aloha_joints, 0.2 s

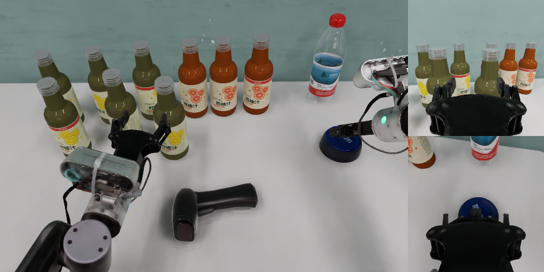R joints 26 23 -10 -88 28 66 -5, 583 -270 69, 65 7 -76, 11 -99 0, 0. L joints -1 11 18 -93 2 0 7, 562 136 154, 98 -21 0, -21 -98 1, 67. Camera 110 25 588, 68 0 -73, -4 -100 -4
[-0.016, 0.190, 0.315, -1.624, 0.031, 0.001, 0.114, 1.00, 0.460, 0.408, -0.177, -1.530, 0.493, 1.147, -0.085, 0.00]

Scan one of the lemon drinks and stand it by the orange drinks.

[-0.021, 0.185, 0.320, -1.627, 0.033, 0.009, 0.119, 1.00, 0.473, 0.415, -0.185, -1.499, 0.494, 1.142, -0.073, 0.00]
